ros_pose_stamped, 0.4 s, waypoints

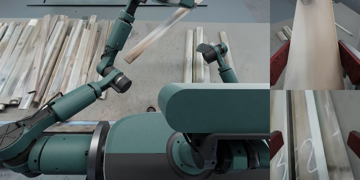R 637 -387 91, 62 -22 -75, -36 -93 -3, 75. L 569 -124 443, 37 -82 -43, -78 -53 34, 49. Camera -2 105 759, 45 0 -89, 0 -100 0
right_pose: {position: {x: 0.6373, y: -0.3871, z: 0.0909}, orientation: {x: 0.919, y: -0.178, z: 0.349, w: 0.054}}
right_gripper: {position: 0.0747}
left_pose: {position: {x: 0.5688, y: -0.1240, z: 0.4425}, orientation: {x: 0.785, y: -0.313, z: 0.385, w: 0.371}}
left_gripper: {position: 0.0489}

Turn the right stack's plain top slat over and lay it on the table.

right_pose: {position: {x: 0.6321, y: -0.3735, z: 0.0853}, orientation: {x: 0.938, y: -0.106, z: 0.329, w: 0.037}}
right_gripper: {position: 0.0757}
left_pose: {position: {x: 0.5688, y: -0.1239, z: 0.4425}, orientation: {x: 0.785, y: -0.313, z: 0.385, w: 0.371}}
left_gripper: {position: 0.0065}
